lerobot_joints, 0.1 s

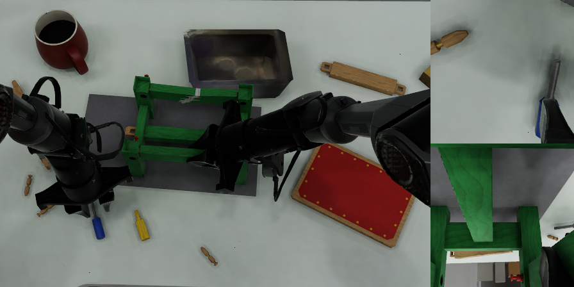R joints 30 143 -76 90 34 44, 334 60 90, 4 71 -71, -100 6 0, 14. L joints -13 131 -52 -9 22 -25, 265 223 38, -11 -6 -99, 33 -94 2, 25. Camera -23 23 955, 40 1 -92, 2 -100 0
{"right_j1.pos": 30.3, "right_j2.pos": 142.8, "right_j3.pos": -76.5, "right_j4.pos": 90.5, "right_j5.pos": 34.4, "right_j6.pos": 43.7, "right_grip.pos": 14, "left_j1.pos": -12.5, "left_j2.pos": 131.1, "left_j3.pos": -51.8, "left_j4.pos": -8.7, "left_j5.pos": 22.4, "left_j6.pos": -25.1, "left_grip.pos": 25}

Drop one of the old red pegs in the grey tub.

{"right_j1.pos": 30.3, "right_j2.pos": 142.8, "right_j3.pos": -76.5, "right_j4.pos": 90.5, "right_j5.pos": 34.4, "right_j6.pos": 43.7, "right_grip.pos": 0, "left_j1.pos": -11.5, "left_j2.pos": 120.1, "left_j3.pos": -52.5, "left_j4.pos": -9.1, "left_j5.pos": 35.2, "left_j6.pos": -18.8, "left_grip.pos": 26}
